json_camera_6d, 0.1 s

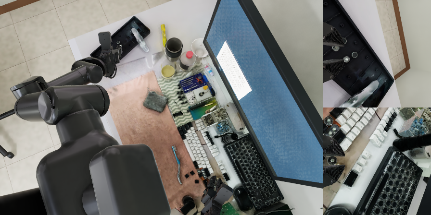R 258 343 1117, 32 -35 88, 85 51 -11, 16. L -242 -306 1229, -1 -51 86, 100 -6 -2, 25. Camera 1199, 0 -21 -98
{"right": {"position": [0.258, 0.343, 1.117], "rotation": [0.413, -0.785, -0.463, 0.853, 0.511, -0.106], "gripper": 0.016}, "left": {"position": [-0.242, -0.306, 1.229], "rotation": [-0.059, -0.857, -0.511, 0.998, -0.057, -0.020], "gripper": 0.025}}

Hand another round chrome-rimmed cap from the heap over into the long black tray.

{"right": {"position": [0.241, 0.316, 1.084], "rotation": [0.398, -0.770, -0.498, 0.866, 0.494, -0.072], "gripper": 0.000}, "left": {"position": [-0.214, -0.277, 1.181], "rotation": [-0.115, -0.920, -0.375, 0.981, -0.046, -0.187], "gripper": 0.026}}
